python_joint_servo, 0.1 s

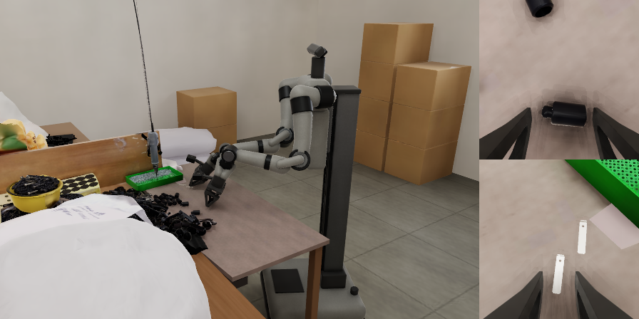R joints 16 -34 -9 -86 -29 41 12, 606 -2 21, 70 -6 -71, -8 -100 1, 28. L joints -1 23 -8 -109 21 77 -1, 518 205 22, 37 -9 -93, -24 -97 0, 54. Torso joints 645. Base. Camera 472 1869 822, -5 -94 -34, -100 5 0
right.servo_j([0.271, -0.600, -0.152, -1.496, -0.503, 0.711, 0.214])
right.gripper.move(0.028)
left.servo_j([-0.017, 0.406, -0.142, -1.908, 0.367, 1.342, -0.016])
left.gripper.move(0.054)
torso.move(0.645)
base.move(0.000, 0.000, 0.000)

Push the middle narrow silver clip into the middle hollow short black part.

right.gripper.move(0.029)
left.servo_j([-0.014, 0.406, -0.147, -1.895, 0.362, 1.328, -0.020])
